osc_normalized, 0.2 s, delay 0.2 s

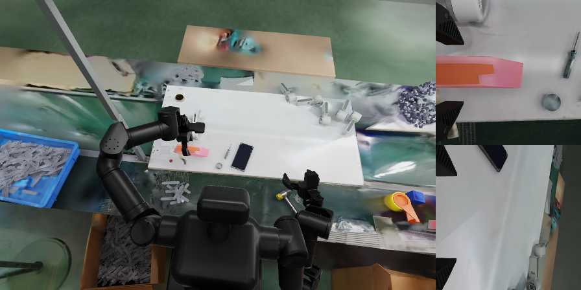R 382 -353 123, 81 18 -56, 25 -97 5, 108. L 483 197 80, 0 -10 -99, -100 0 0, 81. Camera -113 2 1251, 47 3 -88, 9 -100 1

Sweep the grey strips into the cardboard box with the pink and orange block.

[0.000, 0.000, 0.000, 0.000, 0.000, 0.000, -1.00, -0.004, -0.011, -0.076, 0.000, 0.000, 0.000, -0.51]
